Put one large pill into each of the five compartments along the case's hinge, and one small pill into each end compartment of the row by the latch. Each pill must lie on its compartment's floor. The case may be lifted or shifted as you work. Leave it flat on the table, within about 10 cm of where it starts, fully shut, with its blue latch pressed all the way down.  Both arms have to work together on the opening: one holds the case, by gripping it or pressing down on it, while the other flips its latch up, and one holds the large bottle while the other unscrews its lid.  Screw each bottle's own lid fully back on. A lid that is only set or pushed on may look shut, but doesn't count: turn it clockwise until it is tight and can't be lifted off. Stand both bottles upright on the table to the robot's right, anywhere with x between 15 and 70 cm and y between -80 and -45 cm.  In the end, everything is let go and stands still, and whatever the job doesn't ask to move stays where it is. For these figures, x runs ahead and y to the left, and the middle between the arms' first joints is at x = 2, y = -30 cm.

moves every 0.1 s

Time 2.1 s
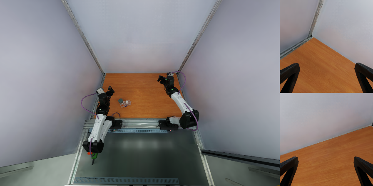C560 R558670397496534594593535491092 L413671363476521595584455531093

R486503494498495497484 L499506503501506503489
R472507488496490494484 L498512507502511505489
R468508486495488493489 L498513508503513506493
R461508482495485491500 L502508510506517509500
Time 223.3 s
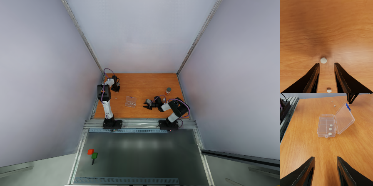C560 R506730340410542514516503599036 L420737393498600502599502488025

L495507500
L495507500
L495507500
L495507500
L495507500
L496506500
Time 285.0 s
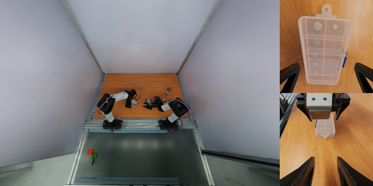C560 R506730340411543515518501598036 L465735348497600500488500401092

R501499496 L504493506504509498500
R500499496 L504493506504505498500
R500499496 L504493506504503498500
R500499496 L504493505504502498500
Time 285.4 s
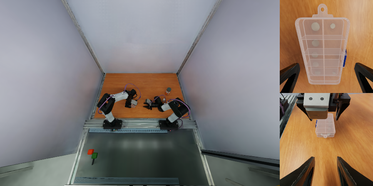C560 R506730340411543515518501598036 L465734348497600500482500402092

R500499496 L505493505504501498500
R500499496 L504494505504501498500
R500498497 L503495505504500499500
R500498499 L503495505504500499500
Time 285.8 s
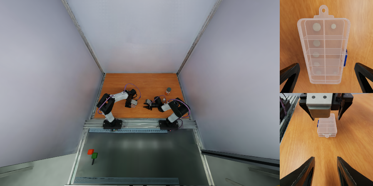C560 R506730339411543514517502599036 L465734348498600501482501402092

L503495505503500499500
L503495504503500499500
L503495504503500499500
L503495504503500499500
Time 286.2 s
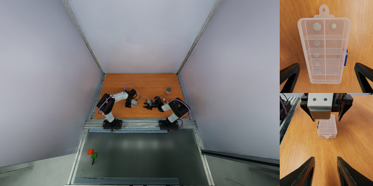C560 R506729339410542514516502599036 L465734348498600502482501402092

L503495504503500499500
L503495504503500499500
L503495504503500499500
L503496503
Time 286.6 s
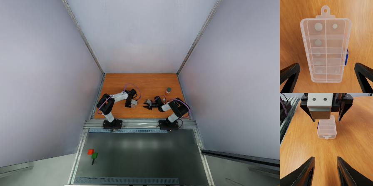C560 R506729339410541514516501599036 L465733349498600503482503402092

R500502500 L502498503
L501499502
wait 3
L503502500
L505504498
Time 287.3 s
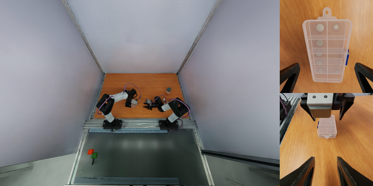C560 R506729339410541514516502599036 L466733349498600504481504402092

L505504498
L503504498
L500510498
L499515498
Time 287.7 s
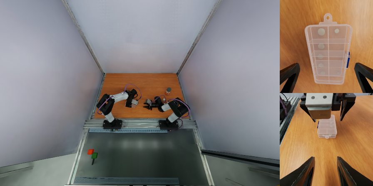C560 R506729339410541514516502599036 L467733349500600506480506402092

L498515497
L496519495497497501500
L494522492496498502500
L493524491495498503500
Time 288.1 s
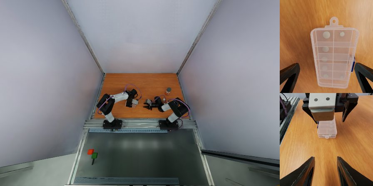C560 R506729339410541514516502599036 L468734351502600508480508402092

L493523490495498503500
L493519491496498503500
L493517491496498503500
L493515491496498503500
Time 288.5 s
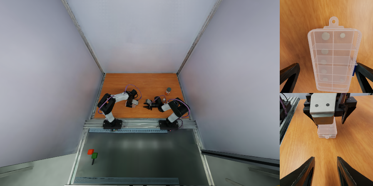C560 R506729339410541514516502599036 L468736351501600508480508402092

L493514491496498503500
L493514491496498503500
L493514491496498503500
L493514491496498503495
L493514491496498503495
L493513491496498503495
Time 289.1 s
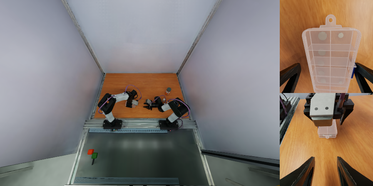C560 R506729339410541514516502599036 L467738349500600506481506402088

L495508494497498502495
L498503498499499501495
L500500499500499500495
L500500499499500500495
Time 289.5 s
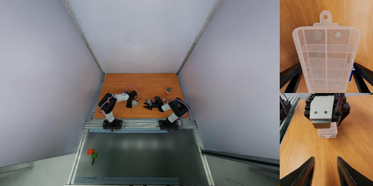C560 R506730339410541514516502599036 L467739349499600505482505402082

L499500499499500500495
L499500499499500500495
L499500499499500500495
L499500499499500500495
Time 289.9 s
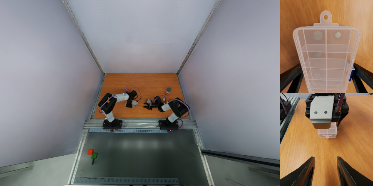C560 R506729339410541514516502599036 L467739349499600505482505402075

L499500499499500500495
L499500499499500500495
L500500498499500500495
L500500498499500500495
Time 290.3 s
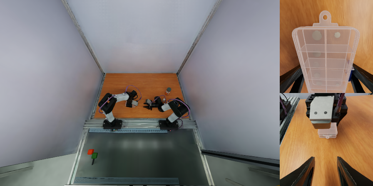C560 R506729339410541514516502599036 L467739349499600505482505402069

L500500498499500500495
L499500499499500500495
L499500499499500500495
L499500499499500500509
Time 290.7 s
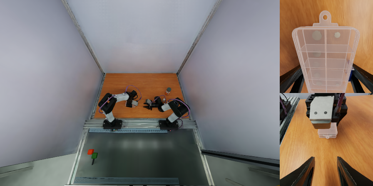C560 R506729339410541514516502599036 L467739349499600505482505402069

hold
L500502498
L500504498
L500506498
L500507498
L500507498
L500507498
L500507498
L500507498
L500507498
L500507499
L499507498
L500507498
L500507498499500500524
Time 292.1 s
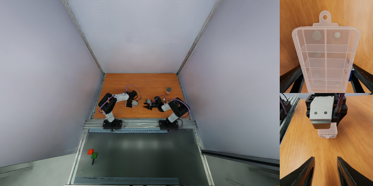C560 R506729339410541514516502599036 L467740349499600505482505402073

L500507498499500500524
L500505499499500500516
L499504495
L499504495
L499504495
L499494496501500498500
L499484496505500495500
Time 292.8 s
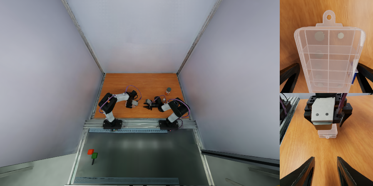C560 R506729339410541514516502599036 L467740350499600506482506402091

L499473496508500492500
L500464498510500491500
L505457504512500489500
L505458504512500489500
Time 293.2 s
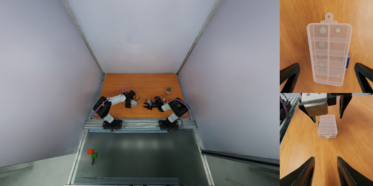C560 R506729339410541514516502599036 L466733349506599515483516403091

L502472500508500493500
L501484498504501496500
L500493498
L500496497
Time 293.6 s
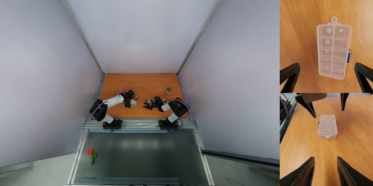C560 R506729339410541514516502599036 L467727349511597521484523404091

L500496497
L500496498
L500496498
L501496498
L501495498
L501495498
L501495498
L501495498
L501495498
L501495498
L501495498
L501495499
L501496500
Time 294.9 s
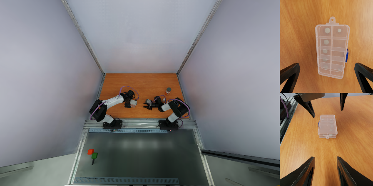C560 R506729339410541514516502599036 L467726349512597521484523404091

L501498500
hold
hold
hold
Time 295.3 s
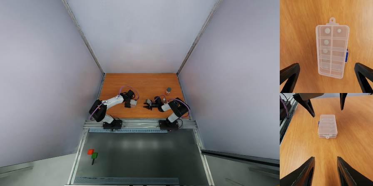C560 R506729339410541514516502599036 L467726349512597521484523404091

hold
hold
hold
hold
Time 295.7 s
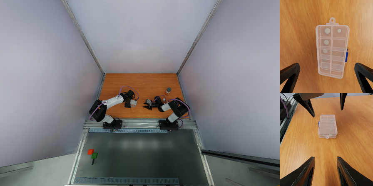C560 R506729339410541514516502599036 L467726349512597521484523404091

hold
hold
hold
hold
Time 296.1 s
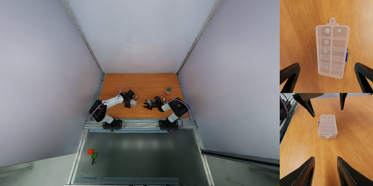C560 R506729339410541514516502599036 L467726349512597521484523404091

done
